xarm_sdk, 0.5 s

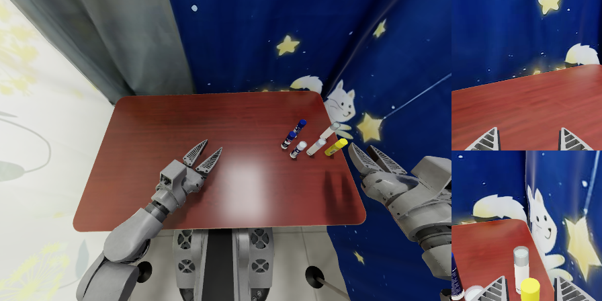R 318 -418 160, 87 -18 -46, -20 -98 0, 40. L 369 20 88, 83 -50 -25, -52 -86 1, 50. Base. Camera 128 -35 563, 43 2 -90, -1 -100 -2
right.set_servo_cartesian([318.1, -418.4, 159.8, 179.8, -62.5, -11.2])
right.set_gripper_position(284)
left.set_servo_cartesian([368.6, 20.3, 87.5, 177.8, -75.3, -28.9])
left.set_gripper_position(358)
base.move(0.0, 0.0, 0.0)

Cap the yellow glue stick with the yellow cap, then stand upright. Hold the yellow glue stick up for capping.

right.set_servo_cartesian([315.7, -417.4, 157.3, 180.1, -62.2, -11.5])
right.set_gripper_position(290)
left.set_servo_cartesian([368.5, 20.3, 87.3, 177.7, -75.3, -28.9])
left.set_gripper_position(369)
